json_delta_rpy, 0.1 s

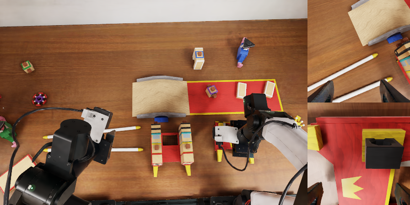R 208 -266 20, -2 0 -100, 100 -9 -2, 76. L 218 161 196, 61 -25 -75, -37 -93 0, 49. Camera 66 30 793, 36 -1 -93, -3 -100 0

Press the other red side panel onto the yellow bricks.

{"right": {"position": {"x": 0.1, "y": 0.0, "z": -1.5}, "grip": 0.83}, "left": {"grip": 0.54}}
